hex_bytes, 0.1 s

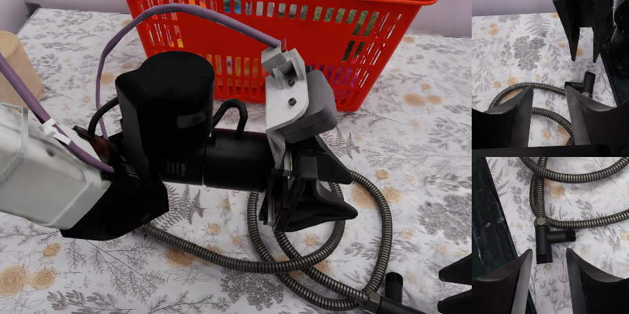R 238 369 120, -83 45 33, 47 27 84, 38. L 120 305 197, 100 7 -7, -7 3 -100, 39. Camera 455, 2 78 62, 100 -2 0

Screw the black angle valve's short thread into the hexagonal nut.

8008008007F97F77F891D800800800800800800925
